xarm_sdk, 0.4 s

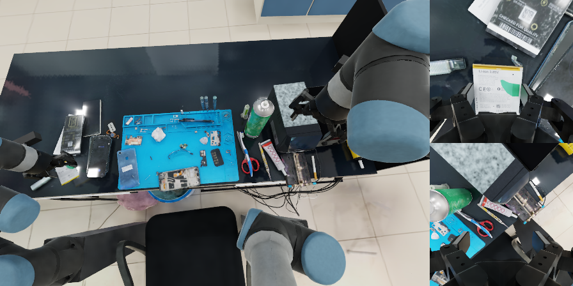R 320 -398 290, -4 0 -100, -67 -74 3, 85. L 308 409 46, -1 0 -100, 46 -89 0, 63. Camera 138 -138 755, 31 -2 -95, -7 -100 0
right.set_servo_cartesian([319.8, -398.4, 289.6, 178.6, 1.5, -42.3])
right.set_gripper_position(849)
left.set_servo_cartesian([308.3, 409.2, 46.1, 180.0, 0.5, 27.7])
left.set_gripper_position(634)

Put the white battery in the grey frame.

right.set_servo_cartesian([319.7, -398.4, 289.4, 178.5, 1.5, -42.3])
left.set_servo_cartesian([310.3, 408.0, 50.5, 179.8, 0.3, 27.7])
left.set_gripper_position(233)
